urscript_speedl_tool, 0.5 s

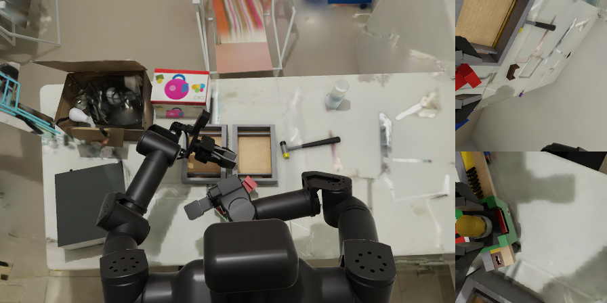R -22 1197 233, 0 100 0, -45 0 89, 41. L -4 1156 374, 91 29 -30, -6 -62 -79, 40. Camera 1308, -1 94 33, 100 1 0

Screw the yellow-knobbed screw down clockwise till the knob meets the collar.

speedl(in_tool([-0.001, 0.000, -0.001, 0.00, -0.01, -1.05]), a=5) # right
rq_move(154) # right
speedl(in_tool([0.000, 0.000, 0.000, 0.00, 0.00, 0.00]), a=5) # left
rq_move(159) # left
